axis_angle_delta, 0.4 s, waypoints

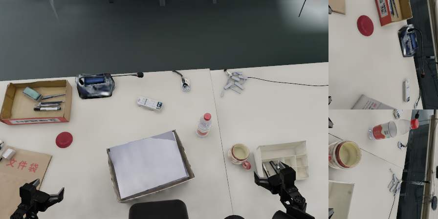R 276 -448 200, 81 21 -55, 28 -96 4, 107. L 249 448 191, 75 -26 -60, -34 -94 -2, 107. Camera 77 -30 1325, 39 0 -92, -4 -100 -2

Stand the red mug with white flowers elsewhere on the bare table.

right position: 5.4 1.5 -2.0; rotation: 0.34 -0.11 -0.93 12.5
